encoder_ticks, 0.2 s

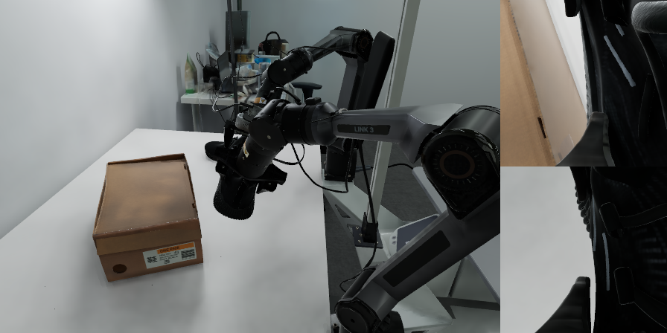R joints 44 81 -60 35 36 -79, 241 17 200, 23 64 -73, 94 4 33, 86. L joints -36 67 -51 -20 42 70, 233 87 195, 33 -50 -80, -93 -6 -35, 72. Camera 121 661 552, 14 -86 -48, -99 -16 0
2543,2965,1367,2442,2456,1145,86,1633,2809,1471,1825,2526,2846,72

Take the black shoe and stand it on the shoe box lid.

2544,2965,1367,2438,2456,1148,51,1633,2809,1471,1825,2526,2846,55
